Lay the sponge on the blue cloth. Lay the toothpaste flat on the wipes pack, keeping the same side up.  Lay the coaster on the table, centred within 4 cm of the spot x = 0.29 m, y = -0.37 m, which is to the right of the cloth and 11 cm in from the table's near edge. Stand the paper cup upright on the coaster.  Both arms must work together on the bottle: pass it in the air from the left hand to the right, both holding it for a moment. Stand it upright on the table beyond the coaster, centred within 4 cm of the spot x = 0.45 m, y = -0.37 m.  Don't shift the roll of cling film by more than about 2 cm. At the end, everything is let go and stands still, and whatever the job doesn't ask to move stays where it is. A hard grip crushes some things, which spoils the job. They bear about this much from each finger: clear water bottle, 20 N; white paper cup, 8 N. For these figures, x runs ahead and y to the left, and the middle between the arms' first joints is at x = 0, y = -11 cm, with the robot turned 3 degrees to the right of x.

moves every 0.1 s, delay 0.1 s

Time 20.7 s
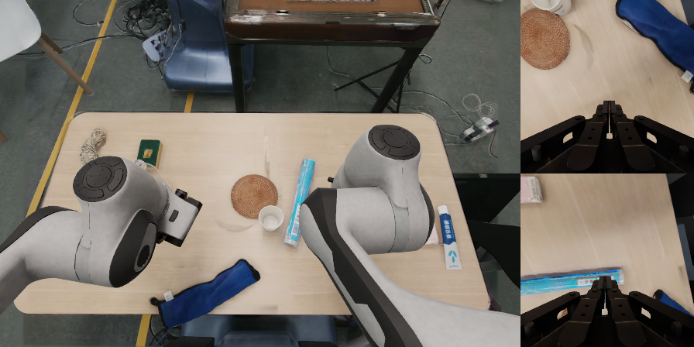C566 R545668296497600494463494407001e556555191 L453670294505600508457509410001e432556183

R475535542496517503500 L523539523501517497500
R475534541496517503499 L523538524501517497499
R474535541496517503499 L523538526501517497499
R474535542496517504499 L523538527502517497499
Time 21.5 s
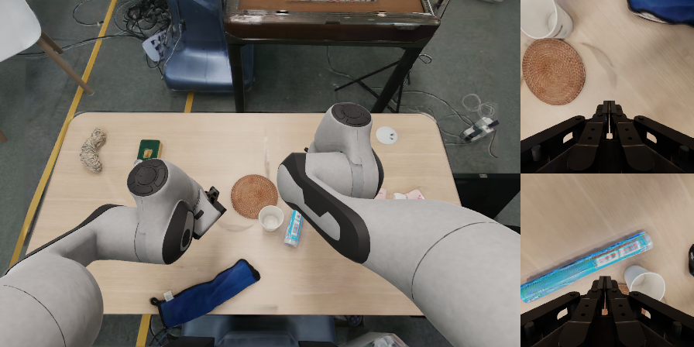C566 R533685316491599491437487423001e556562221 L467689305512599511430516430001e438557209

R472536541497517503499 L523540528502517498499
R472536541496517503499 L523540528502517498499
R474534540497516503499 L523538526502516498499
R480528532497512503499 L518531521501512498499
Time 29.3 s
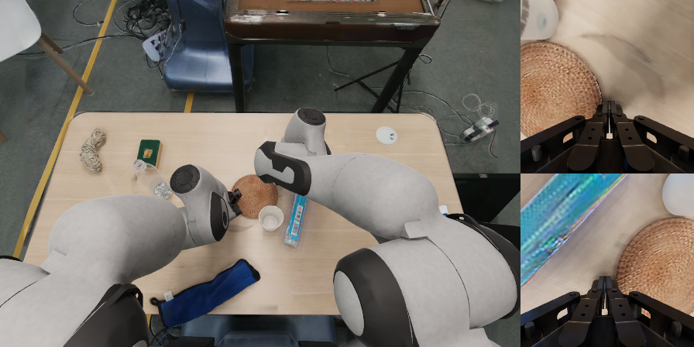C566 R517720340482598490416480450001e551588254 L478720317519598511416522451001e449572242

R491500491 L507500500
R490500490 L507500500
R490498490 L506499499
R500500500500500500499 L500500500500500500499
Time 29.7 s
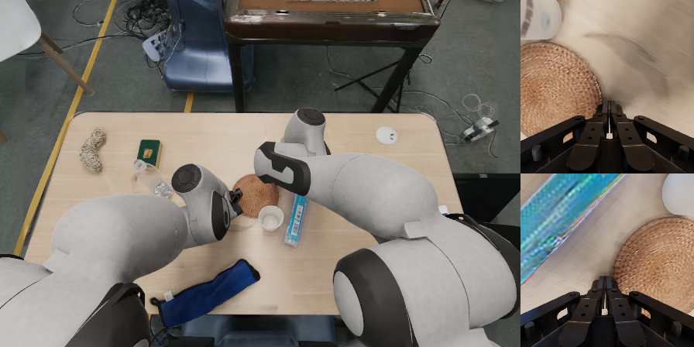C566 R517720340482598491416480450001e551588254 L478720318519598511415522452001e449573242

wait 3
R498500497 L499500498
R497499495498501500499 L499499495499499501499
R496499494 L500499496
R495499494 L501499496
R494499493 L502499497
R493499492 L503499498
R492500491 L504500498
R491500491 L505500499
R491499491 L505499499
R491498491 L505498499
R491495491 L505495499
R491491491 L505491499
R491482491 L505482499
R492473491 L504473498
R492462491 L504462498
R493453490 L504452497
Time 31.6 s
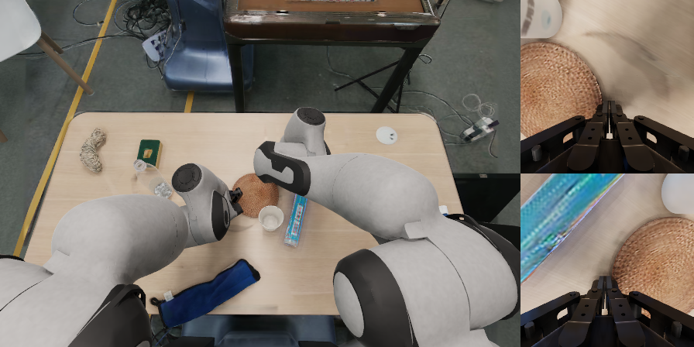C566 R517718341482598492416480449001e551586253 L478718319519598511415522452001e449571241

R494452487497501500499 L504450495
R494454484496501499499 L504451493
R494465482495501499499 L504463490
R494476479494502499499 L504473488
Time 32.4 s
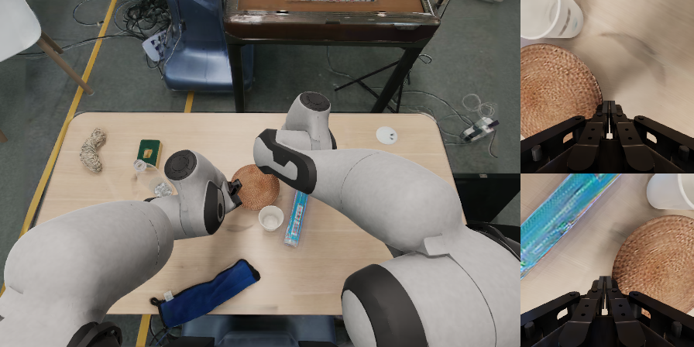C566 R517707343482598494416481449001e551582249 L479707320519598511415522452001e447567233

R494489482496501499499 L503487492
R495491486497501500499 L504488495
R496494489 L505492498
R496498491 L505495501
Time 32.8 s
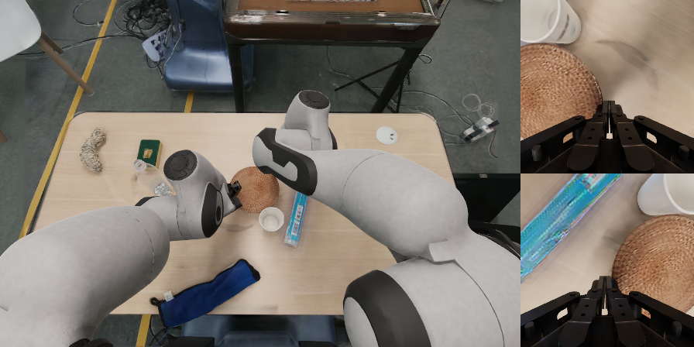C566 R516704340482598491415480451001e551580247 L478704317518598510415520451001e447565231

R496500493 L505497502
R495501494 L504498503
R495501495 L504498504
R495500495 L504498504
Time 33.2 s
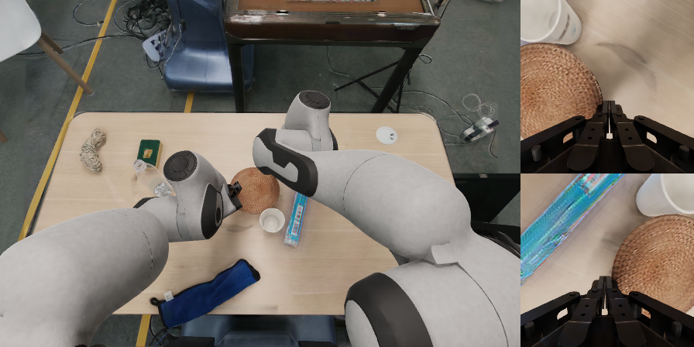C566 R516704339482598491415480451001e551579246 L478704316518598509415520451001e446564229

R495500496 L504498505
R495500496 L504498505
R495500496 L504498505
R495500496 L504498505
R495500496 L504498505
R495500496 L504498505
R495500496 L504498505
R495500496 L504498505
R499479492499501500499 L507477502501502500499
R504458487499503500499 L509456500501504500499
R517448476499505500499 L521445490501505499499
R528444465500506501499 L531441481501505499499
R534460457500505501499 L538457474502505499499
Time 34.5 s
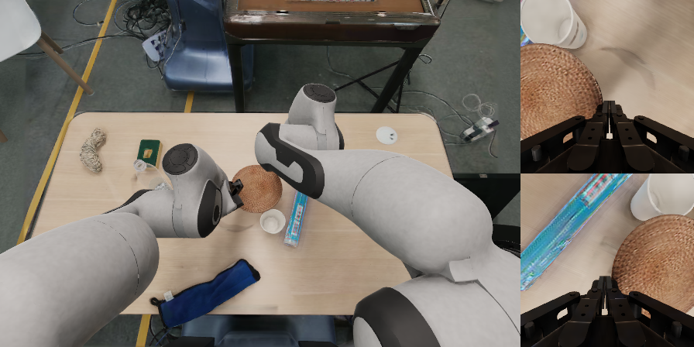C566 R519695337483598491414480454001e552575241 L481695315517598508413519454001e445562224

R536477453499505501499 L540474469501504499499
R534490453499504501499 L539489468501504499499
R522498465 L527497478
R520500469 L527500480501502500499
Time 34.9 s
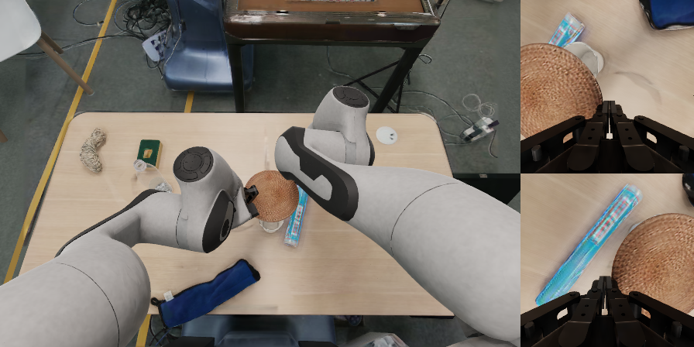C566 R532686324483598490410480461001e555565228 L492686305519598507411520459001e443558213

R521500471502501502499 L528500482502502500499
R526500469503501502499 L533499479502503499499
R520499476503501502499 L528499486502502499499
R522499475504501502499 L530499485503502498499
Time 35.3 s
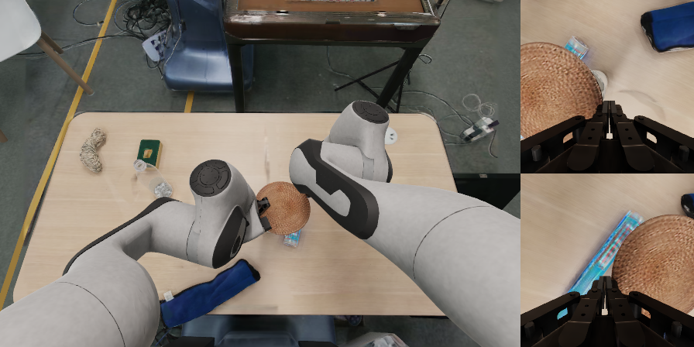C566 R538687316483598489409480463001e557562222 L498686298518598506410519461001e444557211

R523499474504501502499 L531499484503502498499
R527500471504501502499 L535500481503502498499
R521499478504501502499 L529500486503501498499
R522501477504501501499 L530502486503502498499
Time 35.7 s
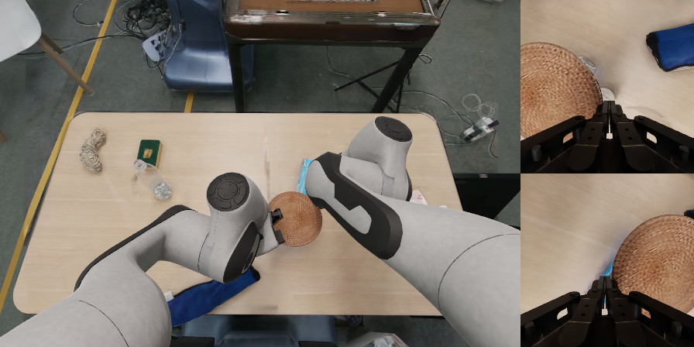C566 R546687308482598489408479466001e558560216 L505686291518598504408518464001e445557209

R523503476504501501499 L531504485504502498499
R527506472504501501499 L534506482503502498499
R521504479503500501499 L528505488503502498499
R522507478503501501499 L530508488503502498499
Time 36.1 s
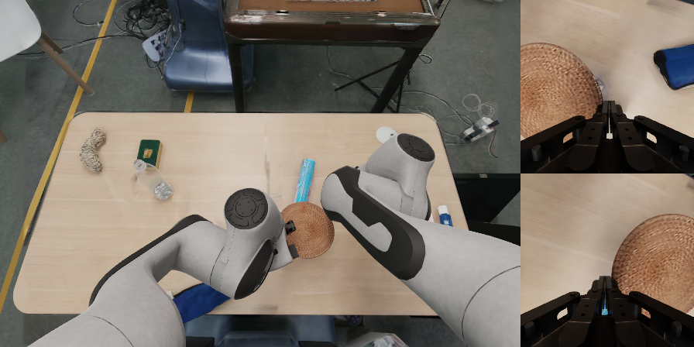C566 R555689299481598490407479469001e560558209 L514688283518598504407518468001e446557207

R524509478504501501499 L531511488503502498499
R528513474504501500499 L535515485503502498499
R522510481504500500499 L529514490503502498499
R522512480504501500499 L530518490503502498499
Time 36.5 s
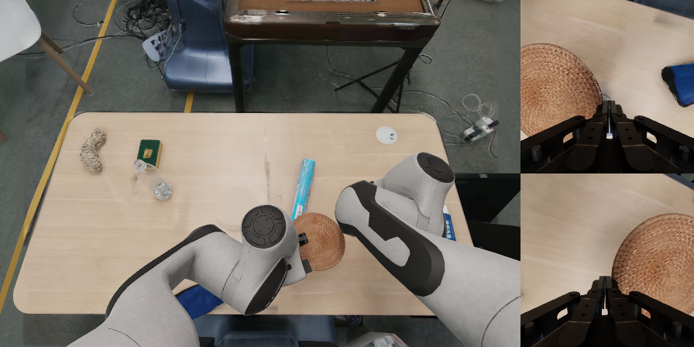C566 R563692291480598491406478472001e561557205 L521690277518598504406519471001e448557207

R523513480504501500499 L531522490502502498499
R527517477504501500499 L534525487502503498499
R521513483503500500499 L529521492502502498499
R523514482503501500499 L531522491502502498499
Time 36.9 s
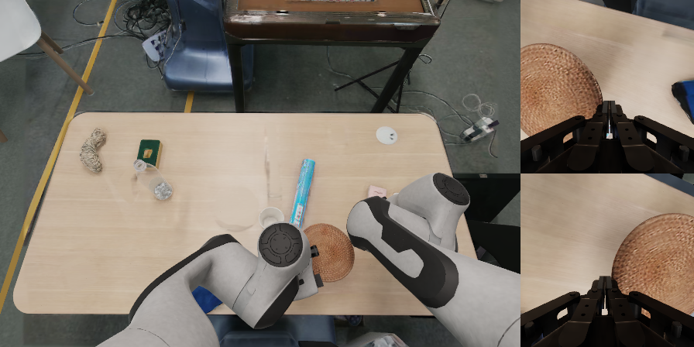C566 R569697283480598491406478475001e562556204 L527694271518598504405519474001e452558209

R525515481504501500499 L533523490502502498499
R529518478504501500499 L537525488501502498499
R524514483504501499499 L532521492501502498499
R524519484504501499499 L531526494500502497499
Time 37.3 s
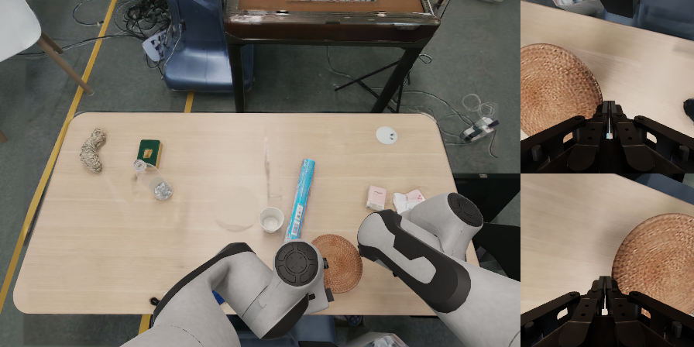C566 R576702276479597492405478479001e564556203 L533699265518598504404518477001e456560212

R523524486504501499499 L531532496501503497499
R522525487503501499499 L529532497501503497499
R518535490502502499499 L526540501500503497499
R514542494501502499499 L522545506500504497499
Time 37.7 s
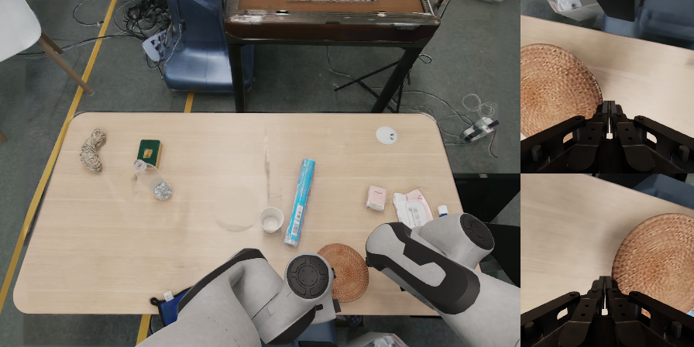C566 R580707271478597495404478482001e565557206 L538706260518598504404519480001e462563217

R510540499 L518542510501503497499
R508535502 L516536512501502497499
R505527506501498498499 L514527512
R504519509501497498499 L514519512
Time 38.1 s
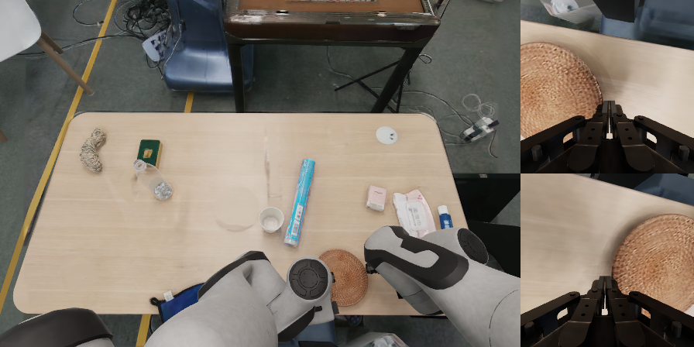C566 R582716268478597496404477485001e566559213 L539715260518598502403518482001e467568222

R505513511501497498499 L511512512502501497499
R507510511501497499499 L509508511502501497499
R510507511502497499499 L506505510502501497499
R513506511502497499499 L503504510502501498499
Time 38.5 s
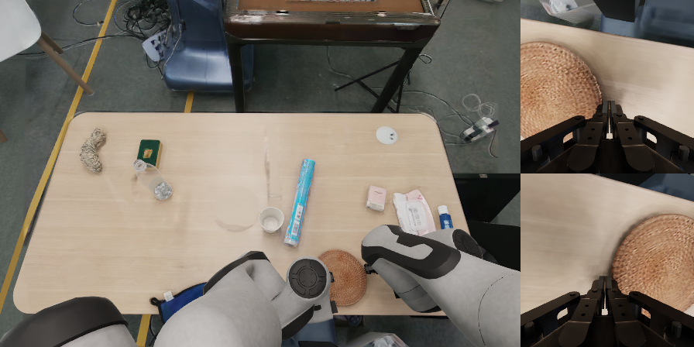C566 R582718268478598496404478486001e567560217 L539718260518598502403518482001e469569225

R514501511502497499499 L501500509
R516497511501497498499 L498497508
R516485511501497498499 L497484508
R516473510501497499499 L496472507
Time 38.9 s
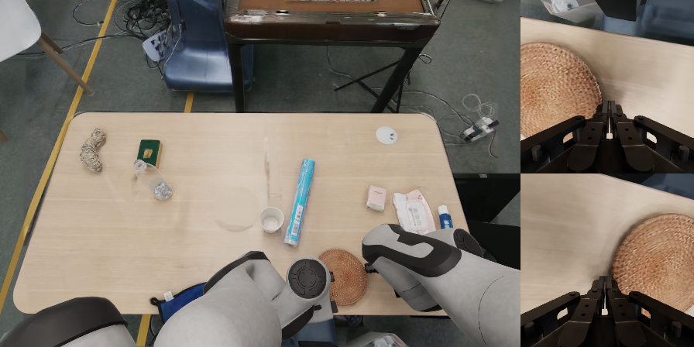C566 R583718269479598495404478485001e567560215 L540717261519598503404520482001e468568223

R514460510 L495462506
R511451509 L493456503
R511460508503499498499 L490468501
R512473506503499498499 L487482500
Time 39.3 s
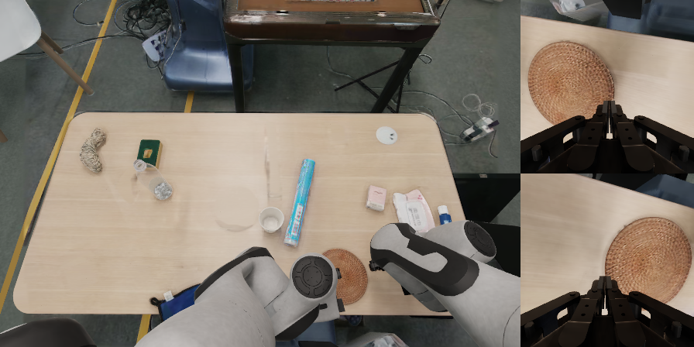C566 R583708270477597495404477484001e566558208 L542705263521598505404522483001e463565219

R512486503502499497499 L486496498
R513495501501499497499 L486504498
R514498501500499497499 L487507499
R515498502500499497499 L489506500
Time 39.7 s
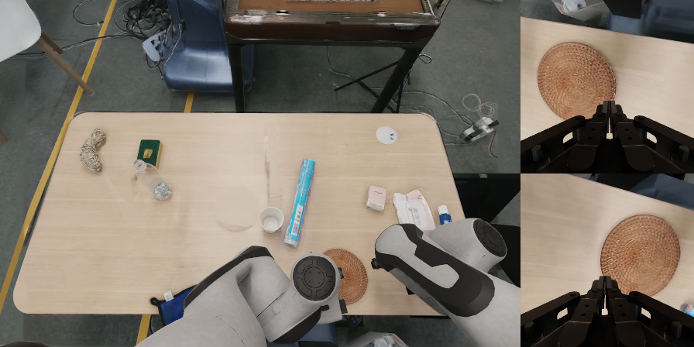C566 R583705270477597496404477483001e565556202 L541703262521598506404521483001e460563216

R513498503 L491505501
R510498505 L495503501
R506498506
R503499505
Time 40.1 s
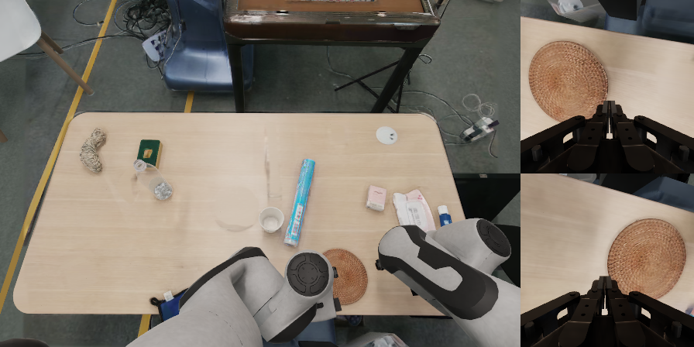C566 R586705270479598496404479483001e566556202 L538704263520598504404520483001e460563217

R501500503 L502500499
hold
hold
hold
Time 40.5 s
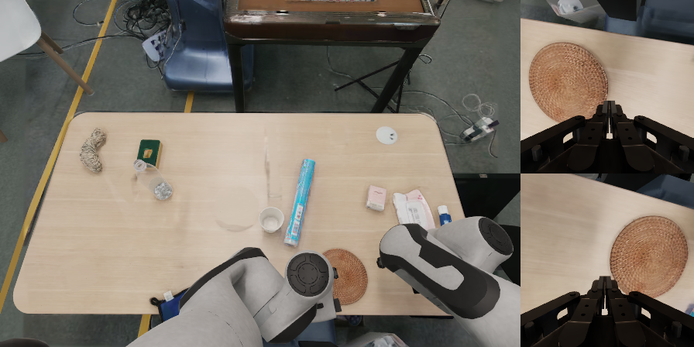C566 R586704271480598496404479483001e566556202 L538704262520598504404520483001e460563217

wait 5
R487499505500498499540 L486499502497497496540
R474497511501497498540 L472497504494494493540
R463495516501496497540 L457495506493493491540
R467495515502496498540 L459494506496495494540
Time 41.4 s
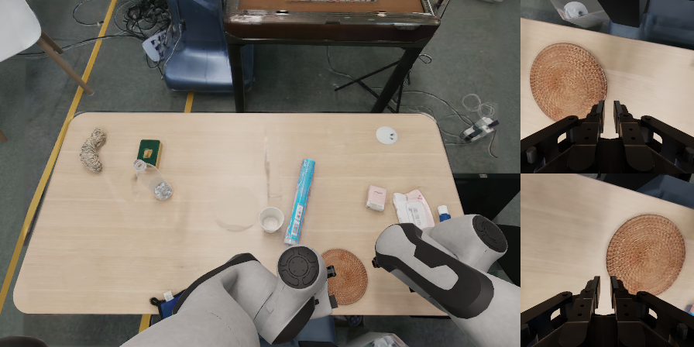C566 R582704273480598495404480481023e565556203 L535704263526597498406525477021e458562217

R467493516502496497540 L455492505497495494540
R467491516503496497540 L455491502496494493540
R463490518503496497540 L451490501495493492540
R470490515503496497535 L459491502496495494539
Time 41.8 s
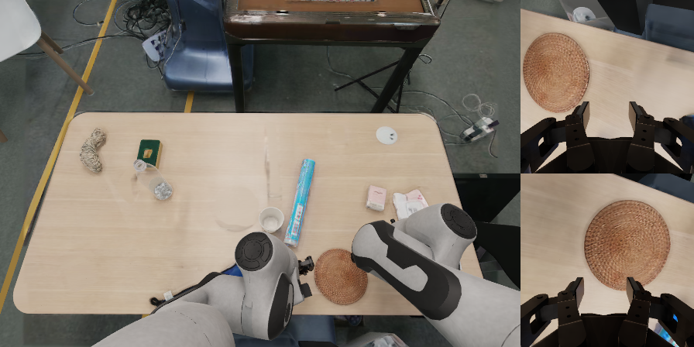C566 R573703276483598494404482477054e563556203 L524703265533594495410530469050e453560215

R469490515503496497526 L457490503496495494530
R468490516504496497517 L456490503495494493522
R463489518504496497508 L450490503494493492513
R470491515503496498500 L457492503496494494505
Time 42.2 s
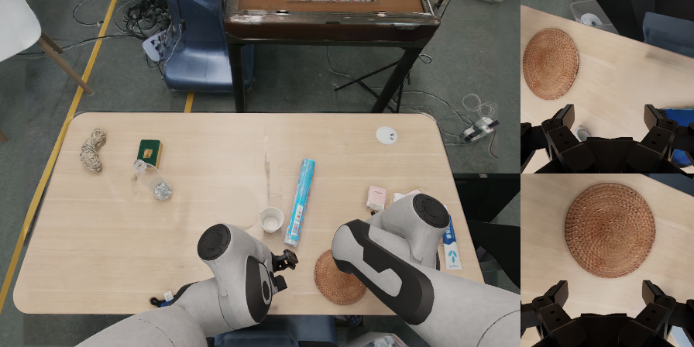C566 R563702281485599495405484473085e560556203 L513702266541591491414535462082e449558210

R468491516503496497500 L455492503495494493500
R468491516503496497500 L454492502494493492500
R463491518503496497500 L449492502493492491500
R469493515503496498500 L457493501495494494500
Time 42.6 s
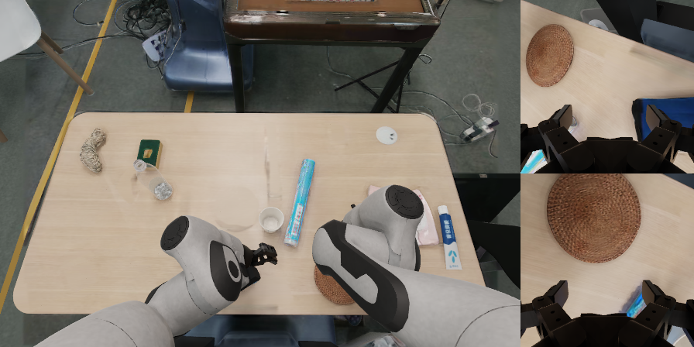C566 R552699285489599496406488468085e558556204 L500700268550586487421539453084e445557207

R468494516502496498500 L456493501495493493500
R467495517502496498500 L456493500494493493500
R463495520501496497500 L450493500493493492500
R469496516501496498500 L457495499494494494500
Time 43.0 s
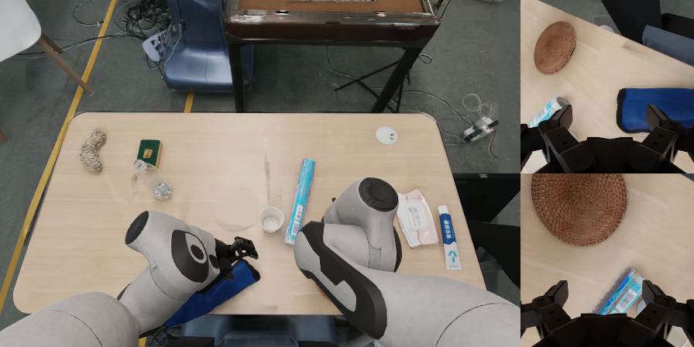C566 R543697289491600498407491464085e556557204 L490698269558581487428543445084e442556206

R466496517501496498500 L455496498493495494500
R465496517500496498500 L454496497492495494500
R461495518500496498500 L449496497491494493500
R468496515499496498500 L457498498493495495500
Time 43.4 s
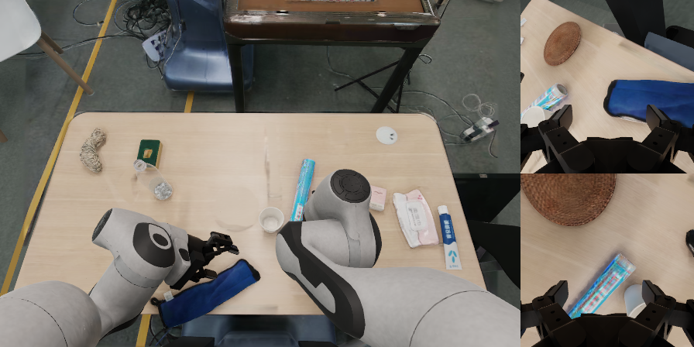C566 R533695294494600499409494460085e555557207 L479696271566574486436545437084e438556206

R467496514499496498500 L456498499493495494500
R466496515499496498500 L456499500492495493500
R461494517499495497500 L451499501490495492500
R468495514499496498500 L458501502491496494500
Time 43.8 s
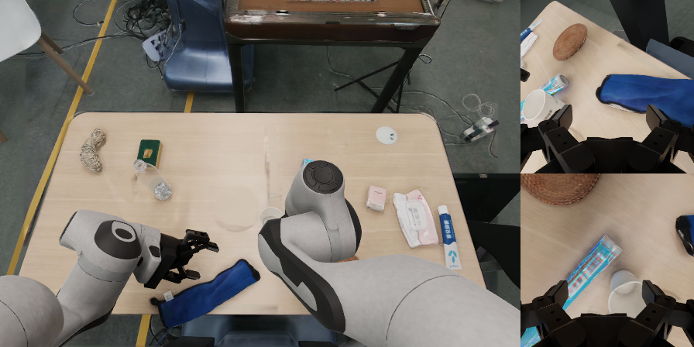C566 R522694299496600500411497455085e553558211 L465693272573567487446546429084e434556208

R471504513499496498500 L456502502491496494500
R475513512499496497500 L455503502490495493500
R476520511499496497500 L450502502489495492500
R480518509499497498500 L458504501490496494500
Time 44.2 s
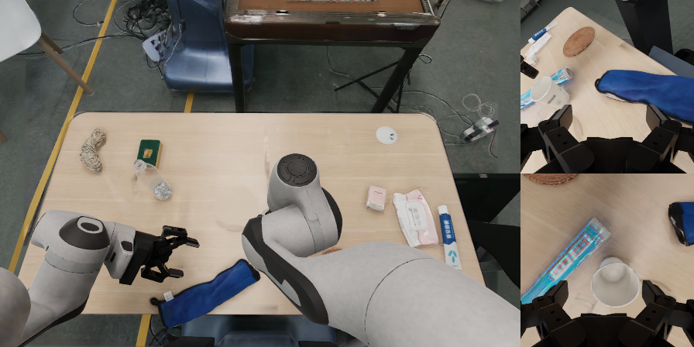C566 R515695302499600500413500451085e551560216 L454691273580559488455545423084e429558213

R485512508 L456504501490496493500
R491506507 L455504500489496493500
R495501506 L450503500488495492500
R496499505 L457504499489496494500
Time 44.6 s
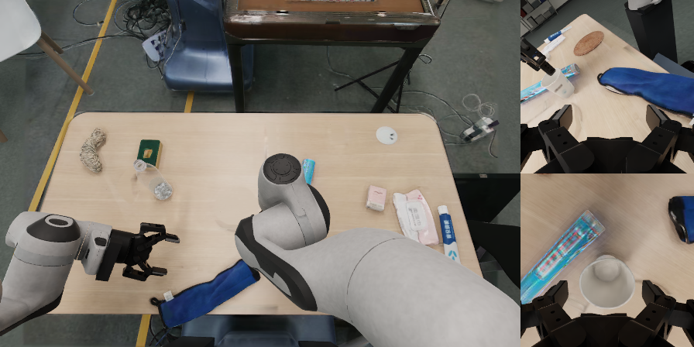C566 R512699303500600499413500450085e549562220 L442690275585551490464544418084e423560219

R497499504 L455504500488496493500
R497499504 L454504500487495493500
R497500503 L449503501486495492500
R497500502 L457505499487496494500
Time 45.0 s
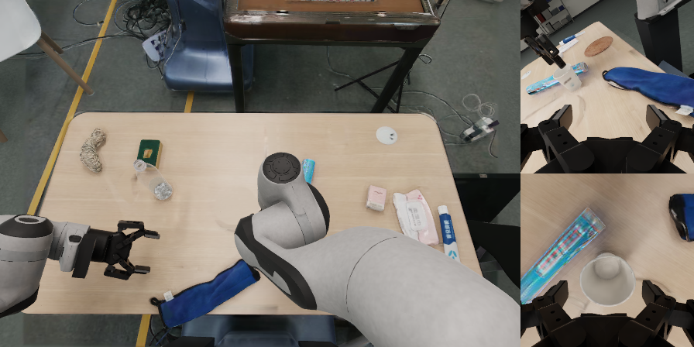C566 R511698303500600500413500450085e549562221 L431688277590543493474542413084e416564225

R498501501 L457505504487496493500
L457505509486496492500
L454505514485496491500
L462507511487497494500
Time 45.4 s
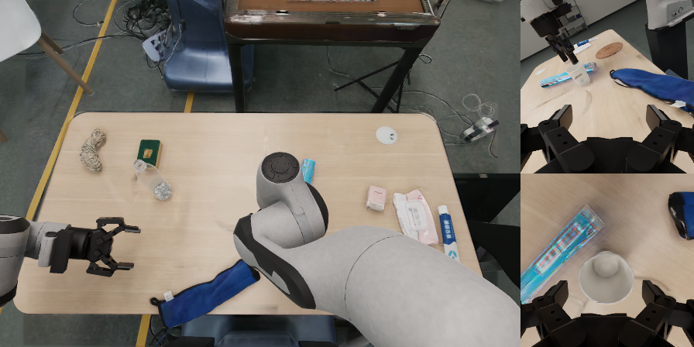C566 R511698304500600500413500450085e549562221 L421686280593536497482538409084e410568230

L466509518487497493500
L470508525486496492500
L471507534485494490500
L476508529487495493500
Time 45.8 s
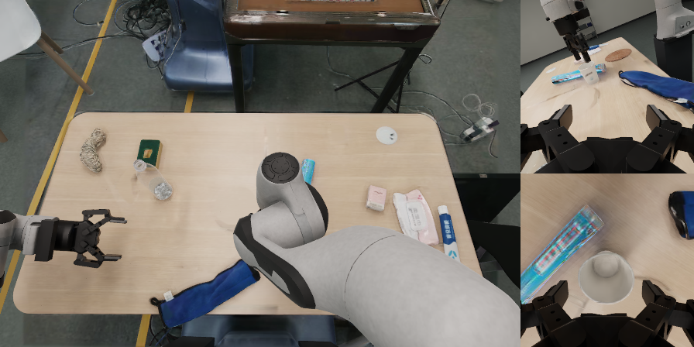C566 R511699304500600500413500450085e549562221 L412685288596527499491531405084e403575237

L479510532487495492500
L482510536487494491500
L483508543486493490500
L486509534488495492500
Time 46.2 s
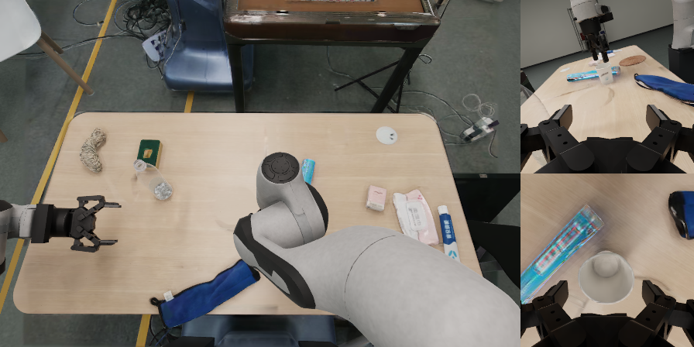C566 R511699304500600500413500450085e549562221 L408685298598520503498526403084e398581242

L485510535487495491500
L485510537487495490500
L484509541486494490500
L485510533488495492500
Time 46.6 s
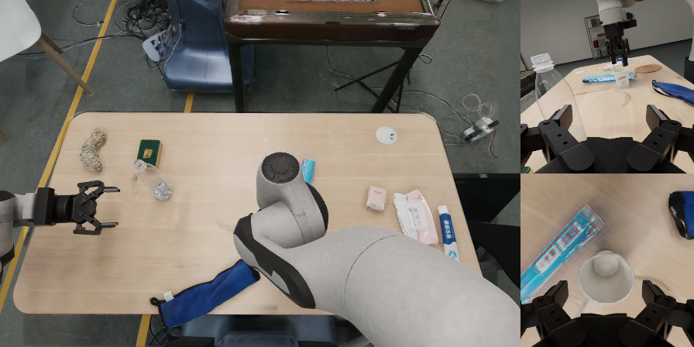C566 R511699304500600500413500450085e549562221 L405685311599511510508517402084e394589247

L486510530488496492500
L488509525489497493500
L489509523490497493500
L490509520490498494500
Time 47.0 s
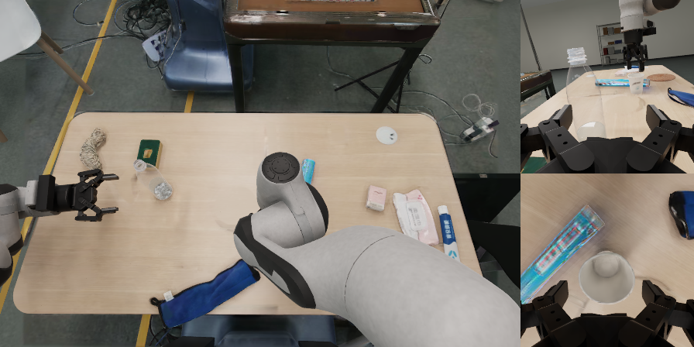C566 R511699304500600500413500450085e549562221 L403685319599506514513512402084e391595249

L491509516491498495500
L492509512491499496500
L493509510492499496500
L493508509492499496500
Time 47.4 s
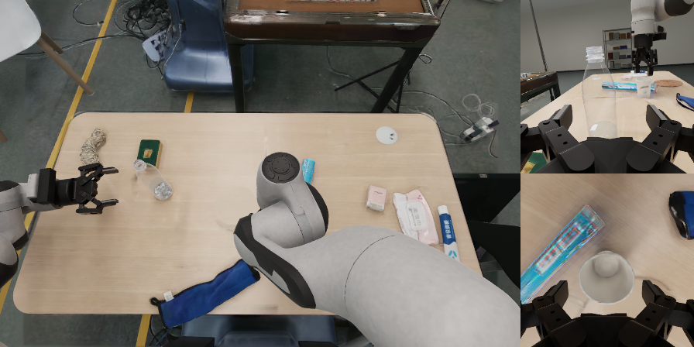C566 R511699304500600500413500450085e549562221 L401685324599502516516508402084e389599251

L493508509492499496500
L494508509492499497500
L495509506493500497500
L496509503494500498500
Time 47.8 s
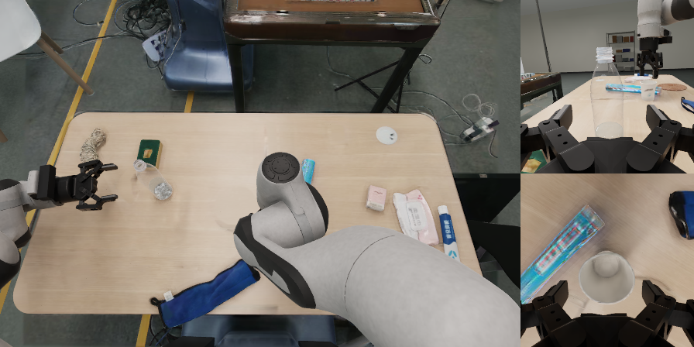C566 R511699304500600500413500450085e549562221 L400685328598500518518505402084e388601251

L496509501494500498500
L496509499494500499500
L496508499494501499500
L497508499494501499500
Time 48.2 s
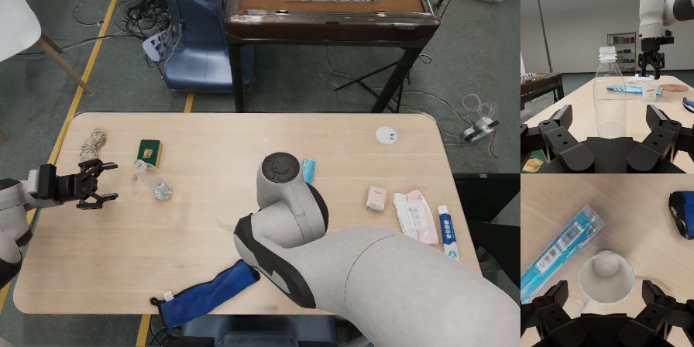C566 R511699304500600500413500450085e549562221 L400685328598500518518505402084e388602252

L498508499495501499500
L499506498496501499500
L500504498
L500501498
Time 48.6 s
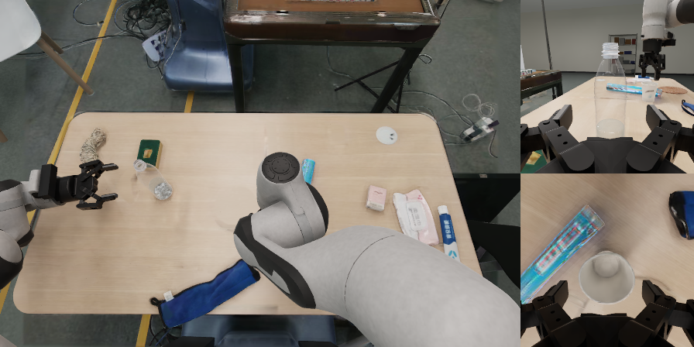C566 R511699304500600500413500450085e549562221 L399688328598499519519500402084e387604252

L500500498
L500499498
L500499497
L501500498
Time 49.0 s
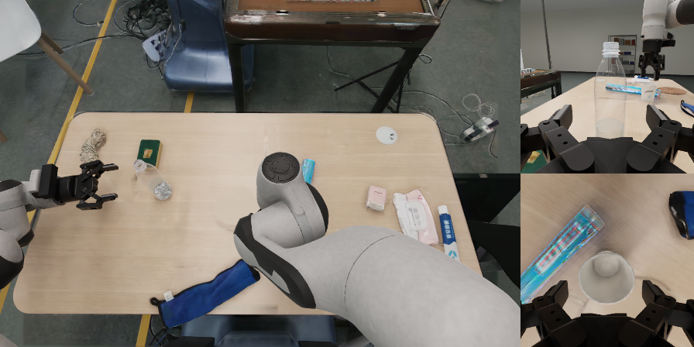C566 R511699304500600500413500450085e549562221 L399688328598499518518499402084e387604252

L501500498
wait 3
R499503499 L514501502
R499507498 L527504504
R499513498 L536512506
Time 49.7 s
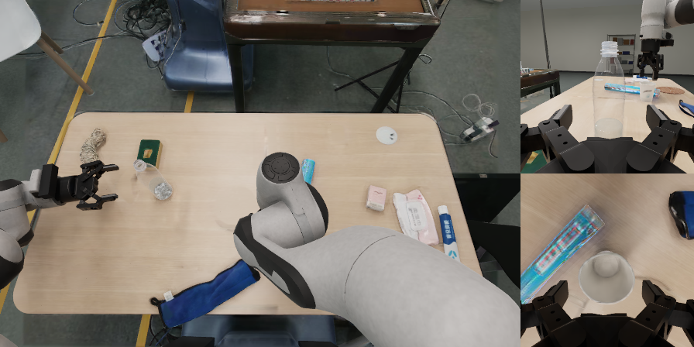C566 R511699304500600500413500450085e549562221 L401687328599498517517499401084e387604253

R499519498 L541520507
R499524499 L540527507501498503500
R499527500 L536531507502497503500
R499529501 L533530508502497502500
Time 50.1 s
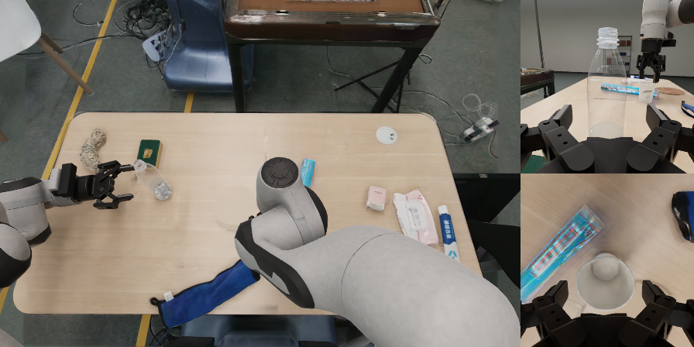C566 R511703303500600500414500449085e549564224 L412693329599499514514498401084e390605255

R498530502 L529528508502496501500
R498524502 L521522508502496501500
R498523502 L520518508502495501500
R498521503 L518514509502495501500
